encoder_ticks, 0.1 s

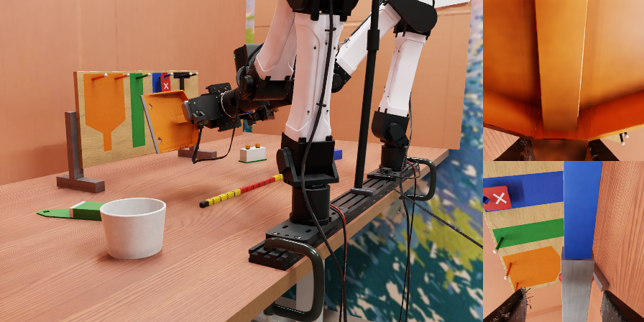R joints 43 78 31 29 26 104, 346 -47 181, 93 24 -27, -29 3 -96, 51. L joints -37 80 30 30 -25 -102, 362 70 169, 94 -18 -30, 31 2 95, 27. Camera -320 965 277, 53 -83 -19, -84 -54 0
2533,2937,2404,2380,2349,3236,51,1625,2959,2393,2393,1765,890,27

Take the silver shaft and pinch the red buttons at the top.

2513,3000,2424,2410,2324,3226,50,1625,2959,2394,2393,1765,890,0
